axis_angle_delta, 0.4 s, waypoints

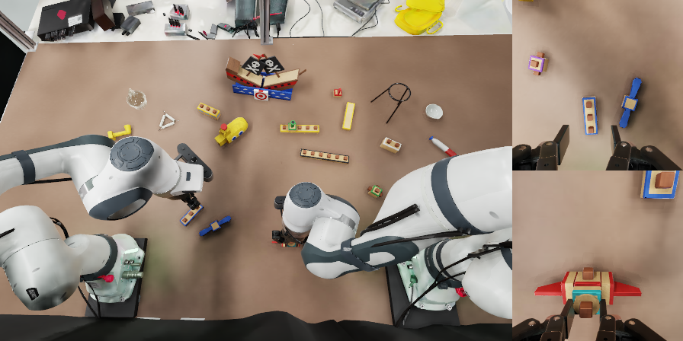R 45 -84 57, -26 0 -97, 1 -100 -1, 30. L 174 239 203, 0 1 -100, -70 -72 -1, 49. Camera 10 0 946, 31 4 -95, 1 -100 -4

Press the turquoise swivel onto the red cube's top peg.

right position: -0.2 -0.7 -1.7; rotation: -0.78 0.62 0.01 1.7; gripper: 0.0
left position: 0.0 0.0 0.0; gripper: 4.9
